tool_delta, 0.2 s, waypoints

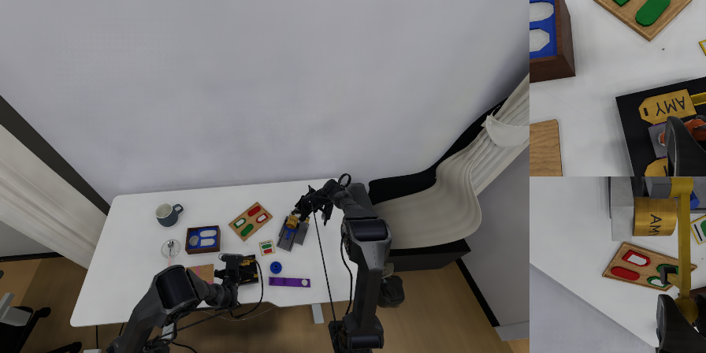R 113 863 503, -47 86 20, -38 0 -92, 18. L -128 966 314, 5 73 68, 100 -1 -6, 12. Camera 1058, -2 79 62, 100 2 0

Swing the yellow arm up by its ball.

R532500463500501500494 L500500500500500500488
